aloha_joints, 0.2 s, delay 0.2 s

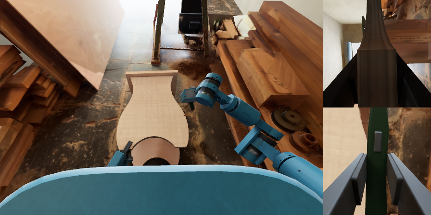R joints 143 -92 33 88 25 -101 -128, 551 -166 658, 42 7 -91, 15 -99 0, 21. L joints -56 -95 120 -87 0 -31 111, 365 177 497, 91 -41 -1, 0 2 -100, 23. Torso joints 16. Base. Camera 65 -1 1263, 59 -1 -81, -2 -100 -1
[-0.977, -1.652, 2.099, -1.523, 0.000, -0.538, 1.935, 0.32, 2.500, -1.598, 0.579, 1.529, 0.444, -1.758, -2.232, 0.29, 0.016, 0.000, 0.000, 0.000]

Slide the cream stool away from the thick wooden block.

[-0.981, -1.626, 2.090, -1.533, -0.008, -0.538, 1.915, 0.23, 2.503, -1.581, 0.606, 1.561, 0.436, -1.813, -2.190, 0.00, 0.016, 0.000, 0.000, 0.000]
